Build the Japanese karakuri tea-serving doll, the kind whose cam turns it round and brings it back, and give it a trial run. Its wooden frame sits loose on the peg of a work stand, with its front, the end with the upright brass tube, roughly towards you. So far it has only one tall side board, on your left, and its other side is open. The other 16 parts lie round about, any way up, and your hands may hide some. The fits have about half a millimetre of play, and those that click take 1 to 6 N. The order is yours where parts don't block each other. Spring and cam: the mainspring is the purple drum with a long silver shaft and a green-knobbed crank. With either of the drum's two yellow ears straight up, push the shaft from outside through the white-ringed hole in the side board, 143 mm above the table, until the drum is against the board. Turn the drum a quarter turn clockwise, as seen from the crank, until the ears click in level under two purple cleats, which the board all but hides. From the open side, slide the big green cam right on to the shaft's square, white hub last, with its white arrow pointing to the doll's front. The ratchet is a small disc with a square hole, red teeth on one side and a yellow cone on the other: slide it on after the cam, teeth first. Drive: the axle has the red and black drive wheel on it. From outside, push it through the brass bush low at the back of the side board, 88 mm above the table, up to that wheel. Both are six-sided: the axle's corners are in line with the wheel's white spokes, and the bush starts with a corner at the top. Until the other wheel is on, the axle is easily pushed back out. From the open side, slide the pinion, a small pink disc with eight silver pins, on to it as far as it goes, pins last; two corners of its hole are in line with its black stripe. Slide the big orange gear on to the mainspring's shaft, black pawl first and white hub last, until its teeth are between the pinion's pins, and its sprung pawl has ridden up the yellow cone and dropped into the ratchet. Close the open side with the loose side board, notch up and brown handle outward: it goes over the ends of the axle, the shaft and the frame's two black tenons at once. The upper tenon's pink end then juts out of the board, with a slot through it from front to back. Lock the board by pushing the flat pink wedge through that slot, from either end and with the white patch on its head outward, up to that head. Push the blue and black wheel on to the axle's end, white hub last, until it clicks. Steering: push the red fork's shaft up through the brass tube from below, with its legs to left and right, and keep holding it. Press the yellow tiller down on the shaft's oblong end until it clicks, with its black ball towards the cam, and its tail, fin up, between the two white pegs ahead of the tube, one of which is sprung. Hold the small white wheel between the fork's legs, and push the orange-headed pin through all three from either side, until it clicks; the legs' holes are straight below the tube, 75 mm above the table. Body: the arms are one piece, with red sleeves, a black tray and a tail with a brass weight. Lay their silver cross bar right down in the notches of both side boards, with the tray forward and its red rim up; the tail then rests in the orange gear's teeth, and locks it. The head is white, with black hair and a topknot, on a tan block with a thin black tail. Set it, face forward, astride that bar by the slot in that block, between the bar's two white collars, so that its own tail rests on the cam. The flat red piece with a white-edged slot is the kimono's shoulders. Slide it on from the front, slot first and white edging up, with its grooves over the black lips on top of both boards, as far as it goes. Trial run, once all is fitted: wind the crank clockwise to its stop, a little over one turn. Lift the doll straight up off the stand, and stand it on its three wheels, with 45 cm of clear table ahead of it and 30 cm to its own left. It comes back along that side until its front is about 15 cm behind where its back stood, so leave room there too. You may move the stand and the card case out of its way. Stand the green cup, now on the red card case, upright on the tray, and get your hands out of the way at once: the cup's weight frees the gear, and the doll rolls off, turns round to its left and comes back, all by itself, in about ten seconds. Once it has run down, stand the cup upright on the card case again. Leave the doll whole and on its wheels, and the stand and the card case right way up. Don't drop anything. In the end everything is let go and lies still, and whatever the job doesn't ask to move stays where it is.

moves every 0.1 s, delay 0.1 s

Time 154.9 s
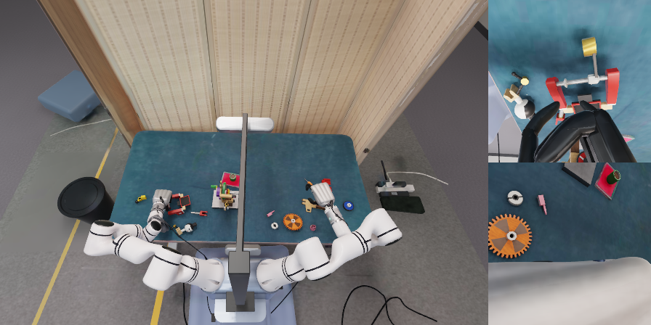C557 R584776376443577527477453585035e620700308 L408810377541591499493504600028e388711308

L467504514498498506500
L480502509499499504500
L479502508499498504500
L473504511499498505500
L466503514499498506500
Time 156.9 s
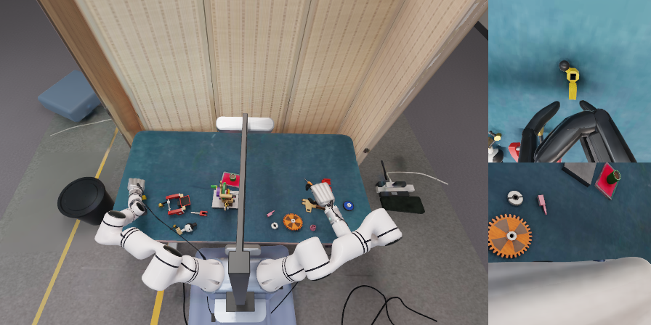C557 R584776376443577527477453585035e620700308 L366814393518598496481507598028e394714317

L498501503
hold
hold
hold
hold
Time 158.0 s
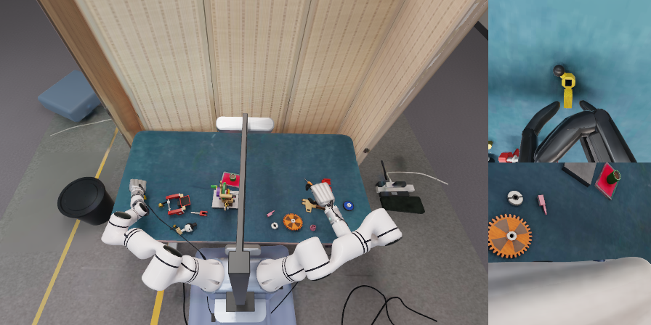C557 R584776376443577527477453585035e620700308 L367820394518598497481507598027e396720318

L501507499
L501507498
L501507498
L500505499
L499503499
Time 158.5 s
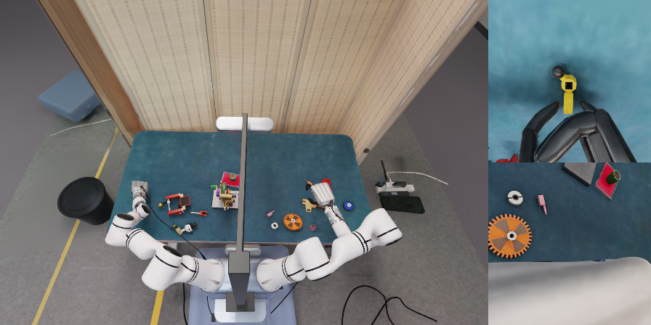C557 R584776376443577527477453585035e620700308 L368823394518598497481507598027e397724318

L499502499500499501488
L500501499500499500488
hold
hold
hold
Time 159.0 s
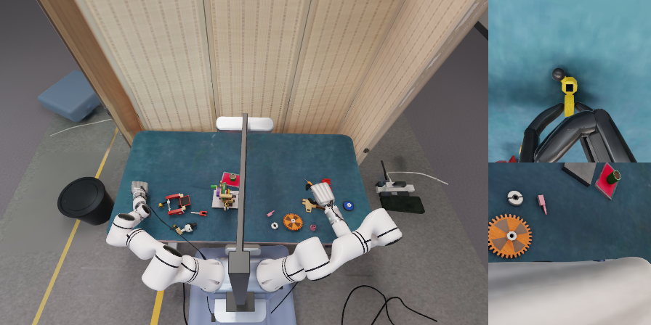C557 R584776376443577527477453585035e620700308 L368824394518598497480507598014e398724318

hold
L499501500500500500488
L498503500500500500488
L498502499500500500493
L499502498499500500493
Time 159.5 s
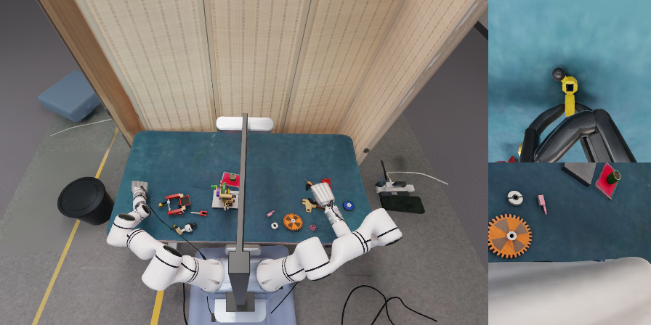C557 R584776376443577527477453585036e620700308 L367824395518598497480506598011e398725318

L500502498499500500493
L500502498
L500502498
L500502498
L500502498
L500502498
L500502498
L500502498
L502489498
L503477497
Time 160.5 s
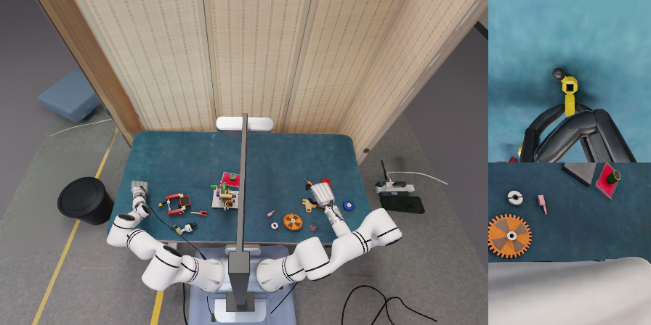C557 R584776376443577527477453585036e620700308 L367824394518598496480507598011e397724318

L508469498503503499493
L512469495504505499493
L520478489504507498493
L525481489505508498493
L522486489504507498493
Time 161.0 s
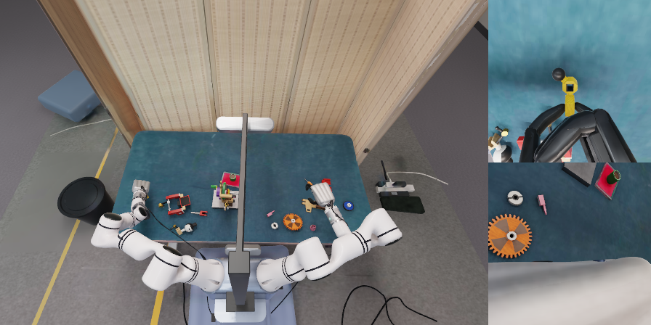C557 R584776376443577527477453585036e620700308 L377812389521598498491504599011e391712312

L523487490505507498493
L526488488506509498493
L530490486505510497493
L517492492503506498493
L517491493504505498493
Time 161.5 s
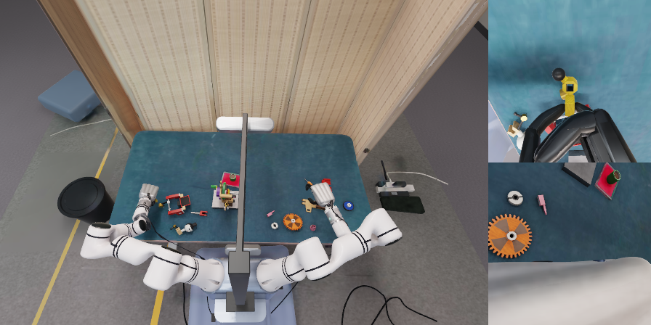C557 R584776376443577527477453585036e620700308 L391808382526597501505498600011e387709304

L525489490505508498493
L531490486505510497493
L517492492504505498493
L517493491503505498493
L525490488505508498493e498498494
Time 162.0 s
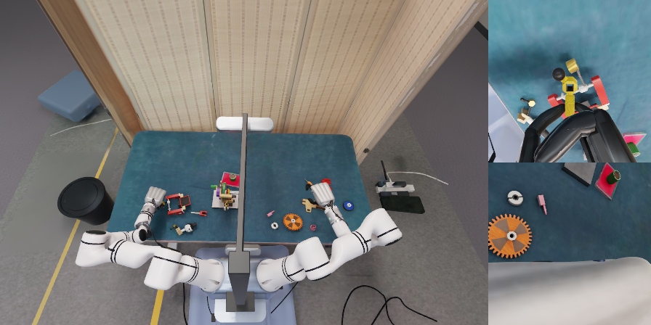C557 R584776376443577527477453585036e620700308 L401805377530595503517491598011e385709299

L530490485505510497493
L518493492503506498493
L518494491503506499493
L525493487505508498493
L531493484505510498493
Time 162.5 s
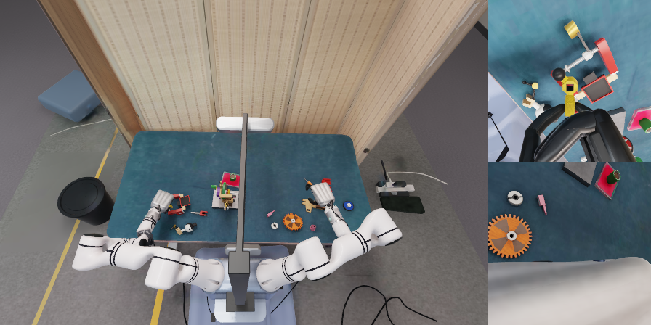C557 R584776376443577527477453585036e620700308 L416801369535594505532483593011e384709295

L519495491503506499493
L519497491503506499493
L525498486504508499493
L532499482504510498493
L519498490503506499493
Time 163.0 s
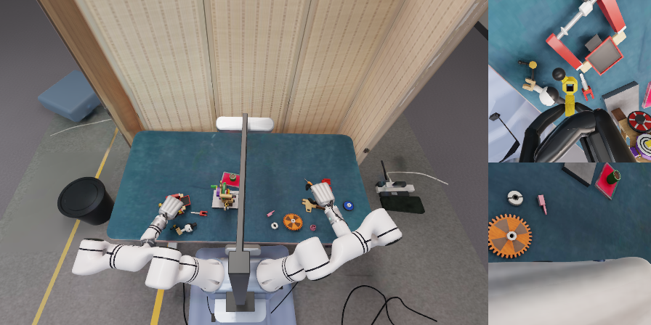C557 R584776376443577527477453585036e620700308 L429800362537593504546478586011e384712293

L519500490502506500493
L525501486503509500493
L532503482504511499493
L518501490503506500493
L518502489502506500493
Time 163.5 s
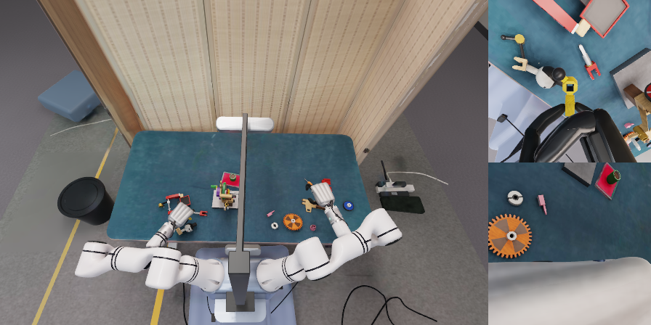C557 R584776376443577527477453585036e620700308 L440802355537593503557475578011e385716292

L525502485503509500493
L531504482504511500493
L519502490503506500493
L519502491502506501493
L526503487502509501493
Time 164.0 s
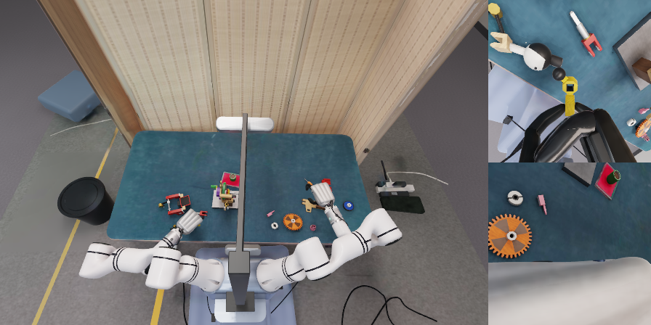C557 R584776376443577527477453585036e620700308 L450803348536593502568473568011e386721292

L534503484502511500493
L520501492502506500493
L522502496501505502493
L530504496500507504493
L536503495499509503493
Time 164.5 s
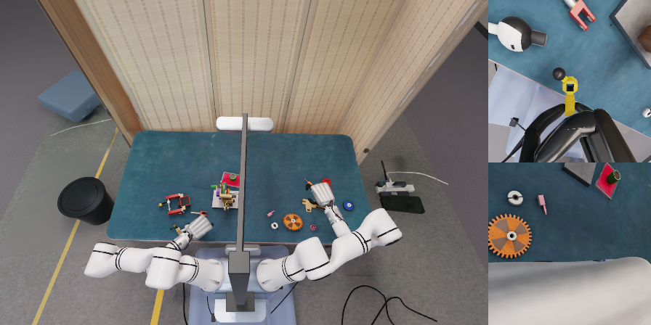C557 R584776376443577527477453585036e620700308 L463806343532595499578475557011e388725294

L535504500499508504493
L536506505498506506493
L538505506497506506493
L525501502497503502493
L525502503497503502493
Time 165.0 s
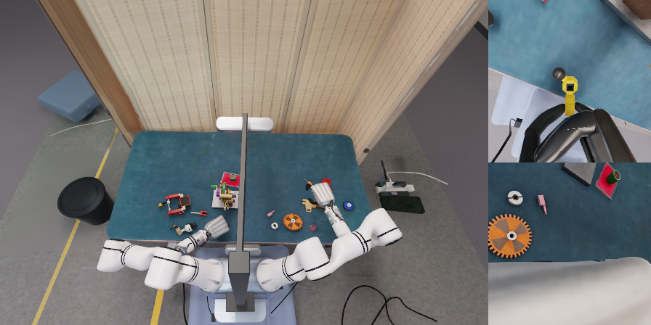C557 R584776376443577527477453585036e620700308 L481810343520598492587486547011e393733301

L530506508497504506493
L539504507495505505493
L526502503496503502493
L521503504498502502493
L520507507499503505493
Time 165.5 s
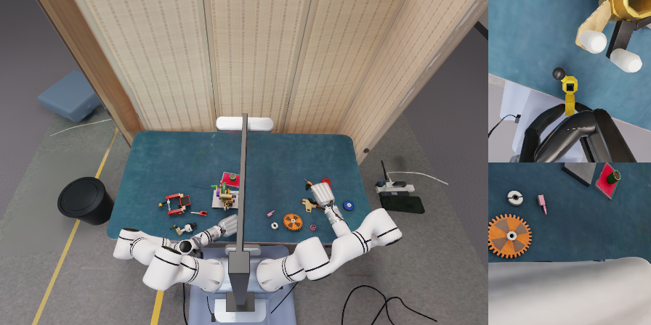C557 R584776376443577527477453585036e620700308 L492813345510599486591497541011e401738312

L522507506498503504493e527500534
L517506506498502504493
L508503504
L506504504
L505506505501500501493
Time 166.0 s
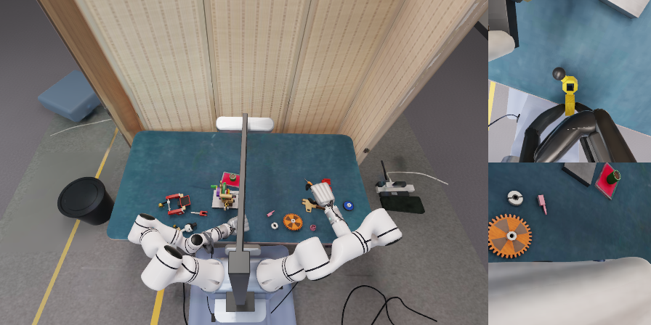C557 R584776376443577527477453585036e620700308 L500817346503598483593504537011e411738324

L506505504
L506504503500500501493
L505504504500500501493
L505504504500500501493
L505505504500500501493
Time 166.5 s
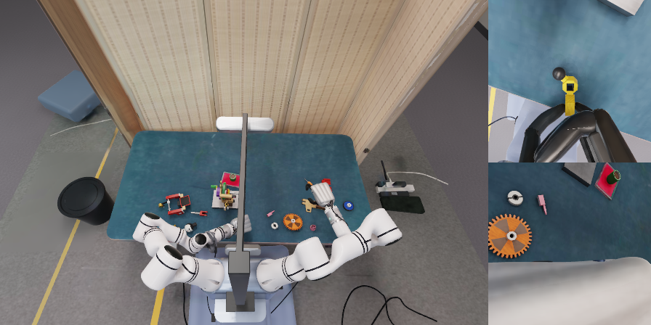C557 R584776376443577527477453585036e620700308 L503820347500598482593506536011e415739326

L504502504
L501500503
L500499503
L500499503
L500499503
L500499503
L500499502
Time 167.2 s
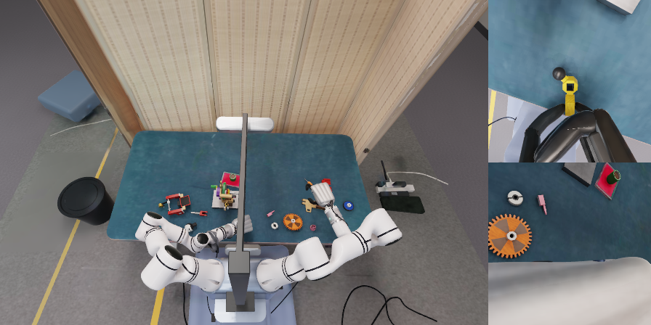C557 R584776376443577527477453585036e620700308 L504820347500598482593507536011e416740326

hold
hold
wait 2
L500503500
L500506499
L499506499499500501493
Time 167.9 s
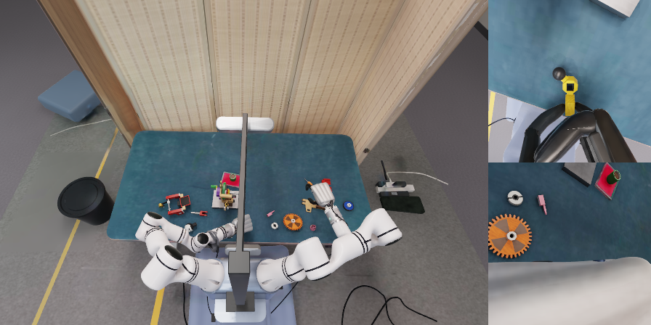C557 R584776376443577527477453585036e620700308 L504821348500598483593506536011e416740326

L499507498
L500507498
L500507498
L499506498
L499504499
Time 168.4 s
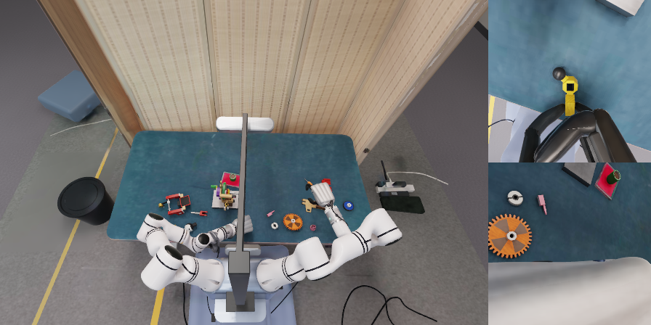C557 R584776376443577527477453585036e620700308 L504823348499598482593507536011e417742326

L500500500
L500500500500500500493
hold
hold
hold
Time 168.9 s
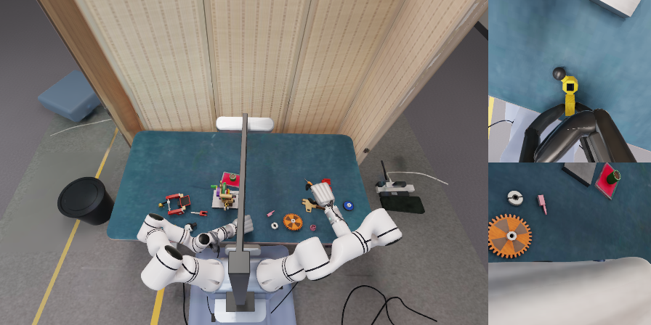C557 R584776376443577527477453585036e620701308 L505823348500599483593507536011e417742325

hold
R490502490504494497496 L499501499500500500514
R480505480509488493500 L500499499500500500514
R476507476509486492500 L500499498500500500510
R477506477509486492500 L501498498
R477506477510486492500 L501498499500500500509
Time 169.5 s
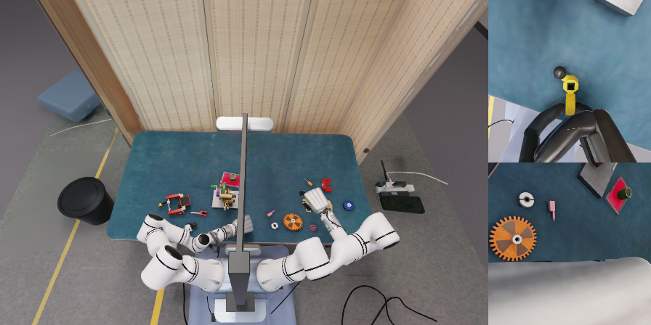C557 R575778368447580527455446572036e620707307 L504823348500598483593507536015e417742325

R477507476509486492500 L501499500500500500509
R477507477509486492500 L501499500500500500506
R477506477509486493500
R476507477509486493500 L501493501
R476507477509486492500 L501487502
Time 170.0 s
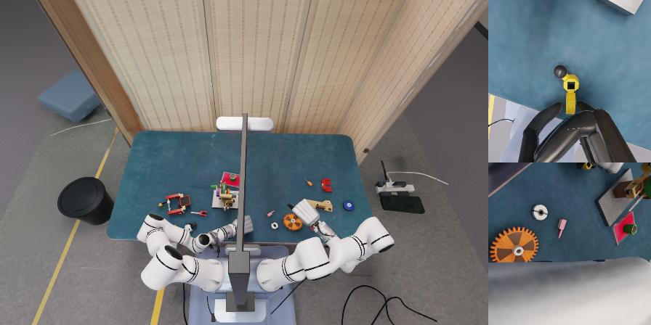C557 R562781356452583529431444547036e620715307 L505822347499598482593507536021e417741326

R475510478509487492500 L497482504
R473512480509487492500 L494480504501499499500
R482510487505491495500 L496487504
R482511489505492496500 L490488501501496498500
R476515488507491493500 L483484499501494496500
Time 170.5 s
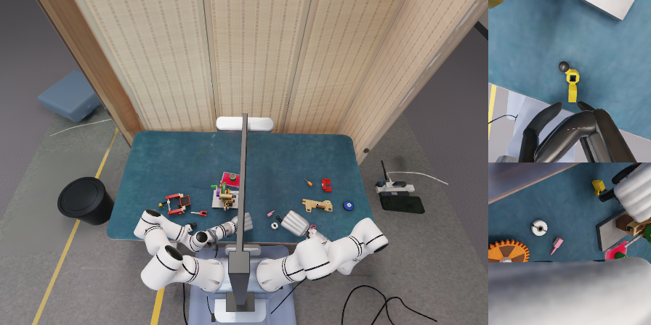C557 R552786348456584531419448526036e618720308 L503815348501599483593505537021e414737327

R477514488505491494500 L483487498500495496500
R478514489505492495500 L477490497501493496500
R475517488507491494500 L471490494501491494500
R475516488506491495500 L472492493501492494500
R476516492506491494500 L470492494502492494500
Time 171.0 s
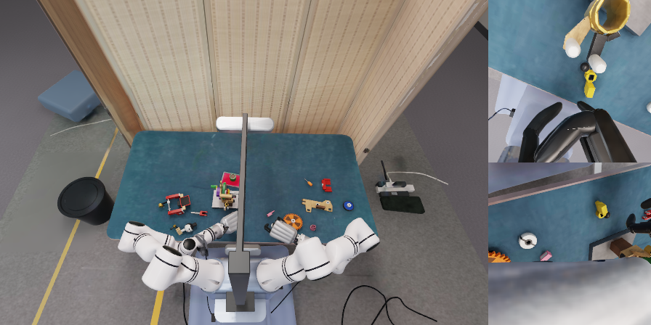C557 R538794341460585535410456505036e614728311 L491808346514598486587494550021e401736312

R474518494507491493500 L467491493501490493500e475490459
R475517495507492494500 L466493493501490494500e479487464
R475517499506492494500 L466491498502491495500
R474519503507492493500 L464489500502490494500
R475519504507492493500 L465490502502491495500
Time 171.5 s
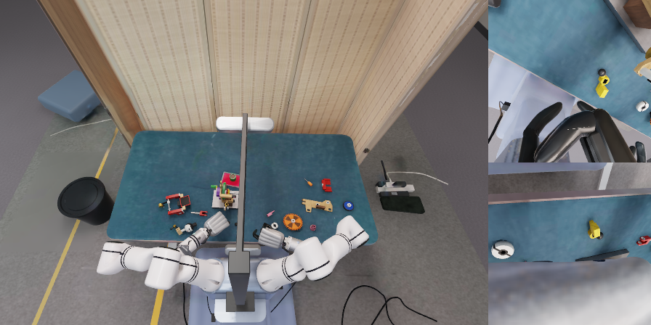C557 R525803340465585540406468486036e607733316 L476802344532594491574481564021e390730295

R476519507506493492500 L466489504502492495500
R475520511506493492500 L466486507501491494500
R474520512506493492500 L465486508501491494500
R475520512507493492500 L466485510501491494500
R475520512507493492500 L466484511501491495500
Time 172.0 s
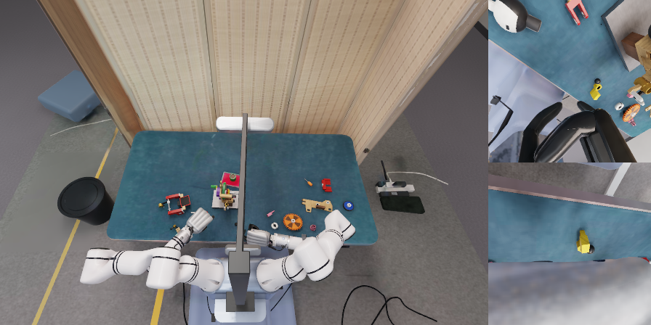C557 R511813345471585545406484471036e599738323 L460795347546589498560471575021e385720288

R475520512507493492500 L467483512501491494500
R485512508504496495500 L478490508501495497500
R495504503 L478490508502495497500
L473486510501492494500
L466484513501490494500
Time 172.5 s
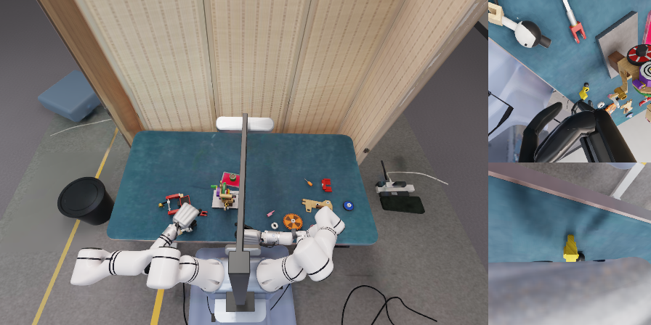C557 R505818348475584548407493464036e592740327 L448788352555583505546465582021e384712286

L479490508501494497500
L478492509501494498500
L473489512501492495500
L466487516502490495500
L467490516501489495500
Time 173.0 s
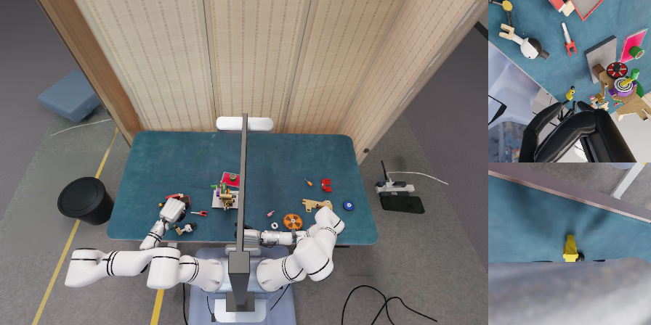C557 R505818348475584548407493464036e592740327 L435782358562577514530460587021e383707284

L467491517501489496500
L471492516501490497500
L481495510501494498500
L485497508501495498500
L483497509501494499500
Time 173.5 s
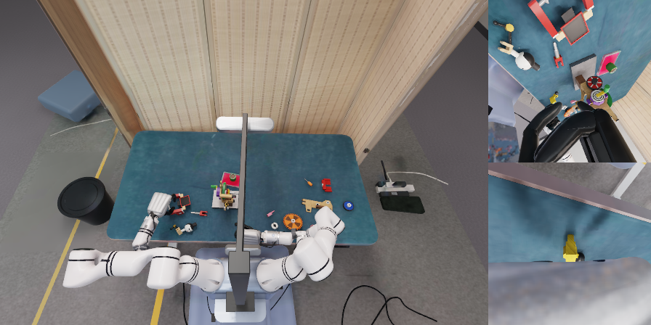C557 R505818348475584548407493464036e592740327 L424779364564573523516458589021e383705284

L484496509501494498500
L488497507501496498500
L489498505501496499500
L491498505501497500500
L493498504500497499500
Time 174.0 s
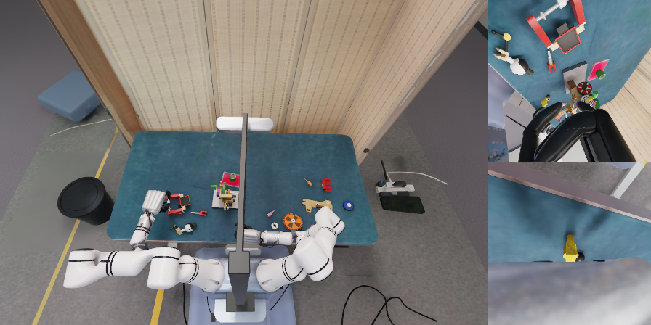C557 R505818348475584548407493464036e592740327 L418777368564571529507456590021e383706284

L493498504
L494498504500498499500
L493498505501498500500
L496499503
L498499502
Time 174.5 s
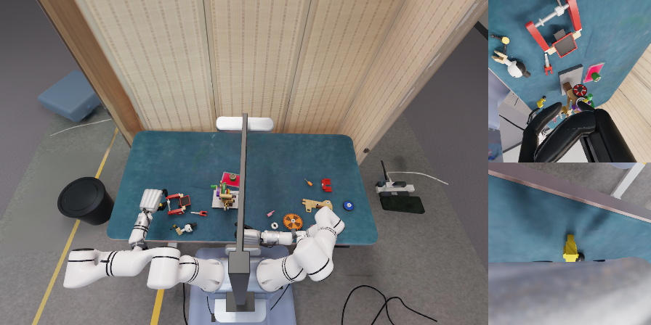C557 R505818348475584548407493464036e592740327 L415777369564570532503456590021e383705284

hold
hold
R498507505
R495513508500501500500
R496511507
R496508506
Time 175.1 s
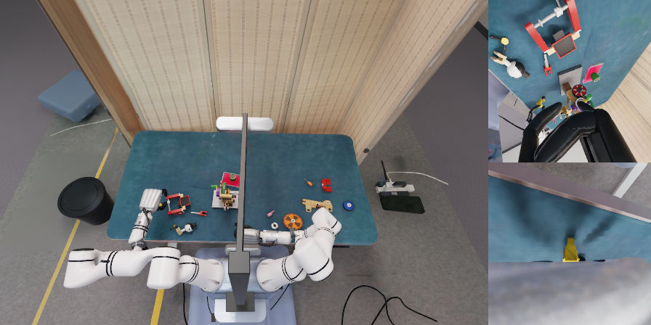C557 R504822350475584549407493465036e589743327 L415777369564570532503456590021e383706284

R497507506500501501500
R497507504
R498506503
R499505503
R498505502
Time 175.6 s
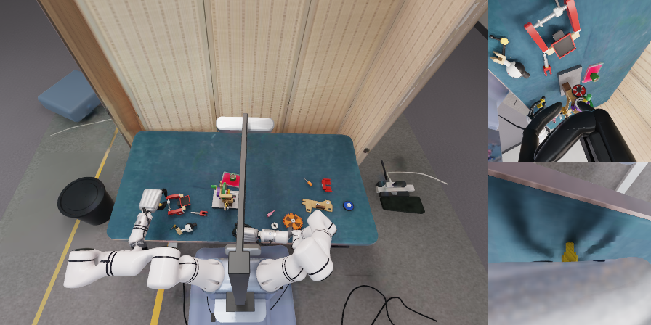C557 R502826353475584549406492466036e586746326 L415777369564570532503456590021e383706284

R499504501
R499502499
R500501499500500500489
R500501498500500500489
hold
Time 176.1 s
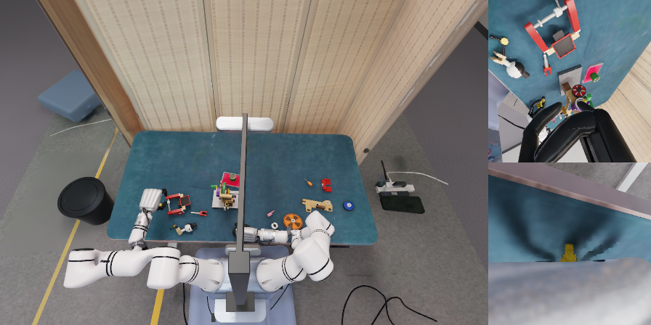C557 R502827353475583549406492466025e585747326 L415777369564570532503456590021e383705284

hold
hold
hold
R500501501499500500477
R499502502500500500477
R499501501500500500485
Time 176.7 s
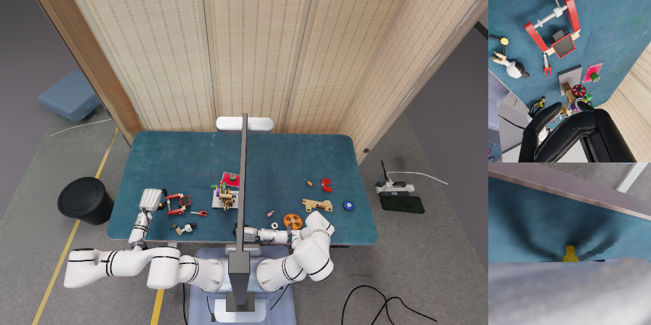C557 R502827354475583549406492466019e584747326 L415777369564570532503456590021e383705284

R500501500500500499485
R500501500500500499485
hold
hold
hold
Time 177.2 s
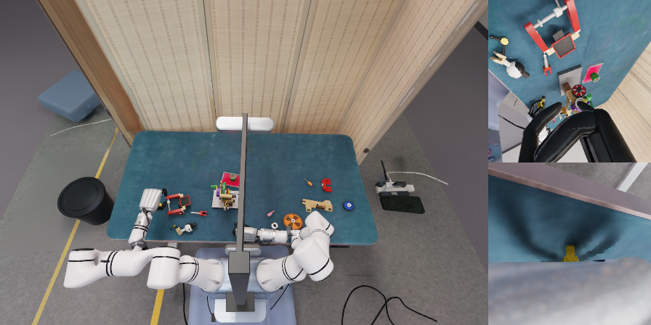C557 R502827354475583549406492466019e585747326 L415777369564570532503456590021e383706284

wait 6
R501492500 L510512500496500500514
R502484500 L519524501492501500514
R501478501499501502490 L526527500491502498508
R504477502498502503490 L525527500491501498500
R509477503498503504490 L526529500491501498500
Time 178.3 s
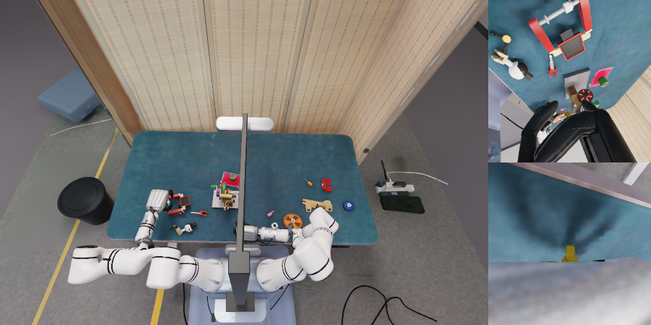C557 R503822354476584548406492467019e589742328 L421785370563573525504465593032e383709287

R511479504498504504490 L526527500492502498500
R517479505497505505490 L525526500491502498500
R522478507496507507490 L525528500491501498500
R523480507496507507490 L525526499492501498500
R525482507496507507490 L524526500492501499500
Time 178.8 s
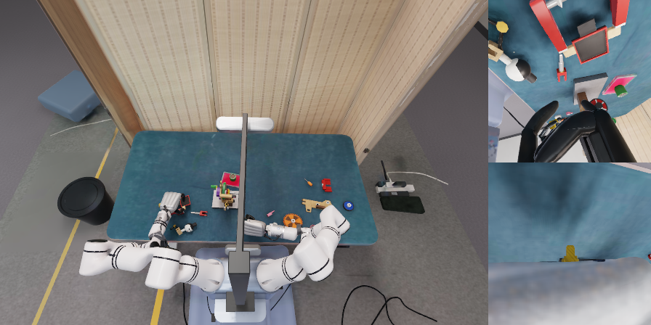C557 R512812357475585545404484477019e597736327 L432799371565575513506479598032e385717294

R529482508495508507490 L523526500491502499500
R531482508495508508490 L525526500491502498500
R518487505498505505490 L516516500495501499500
R519488506498505504490 L516517499495501499500
R525484507495507507490 L519524500492501500500
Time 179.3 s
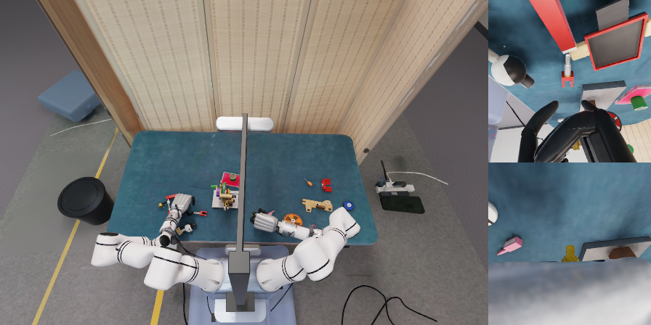C557 R526805360471586541404472491019e604732322 L442811372565576501507492599032e390724303

R532482510495509508490 L525527500491502499500
R519488506498505505490 L517516499495501498500
R519488506498505504490 L507506498
R526485507496507506490 L501502498e502499504
R532482510496509508490 Le501498504
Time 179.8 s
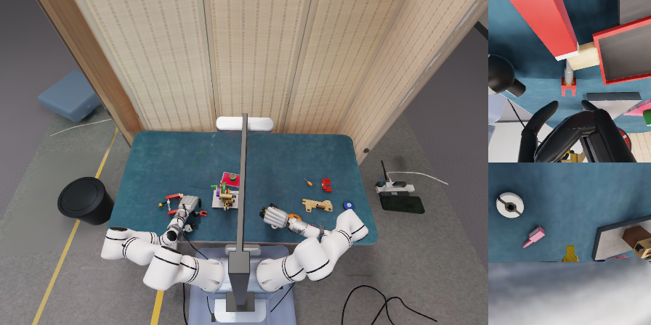C557 R539799364467587538408462507019e609728319 L448818372567574495508500600032e393728308

R519488506498505505490
R519488506498505504490
R526484507496507507490
R532481510496509507490
R519487507498505504490
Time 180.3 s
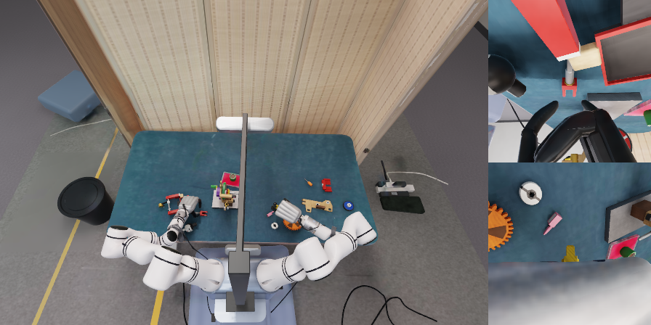C557 R551793367463586535413455520019e613724315 L448818372566575495508500600032e393728309

R518487507498505505490
R525484507496507507490
R533481511496509507490
R519486507499505504490
R519487507499505504490
